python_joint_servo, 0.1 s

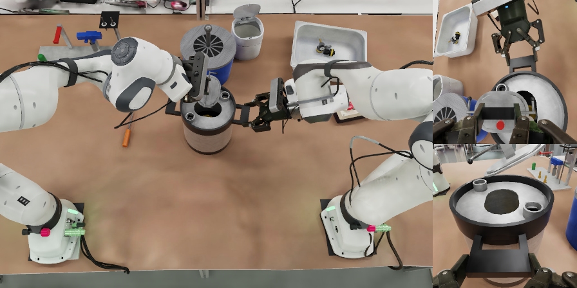R joints 41 -11 -3 -157 111 142 -141, 321 -153 190, 14 84 -52, 99 -16 0, 77. L joints -30 -10 -30 -132 -12 158 56, 329 -16 358, 28 -51 -81, -90 16 -41, 41. Camera -288 -23 1250, 42 -2 -91, -2 -100 2
right.servo_j([0.714, -0.183, -0.060, -2.743, 1.932, 2.471, -2.469])
right.gripper.move(0.077)
left.servo_j([-0.531, -0.167, -0.517, -2.310, -0.212, 2.756, 0.974])
left.gripper.move(0.041)

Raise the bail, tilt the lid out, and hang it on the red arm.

right.servo_j([0.716, -0.187, -0.056, -2.743, 1.929, 2.482, -2.466])
right.gripper.move(0.088)
left.servo_j([-0.532, -0.248, -0.481, -2.390, -0.278, 2.756, 0.970])
left.gripper.move(0.001)
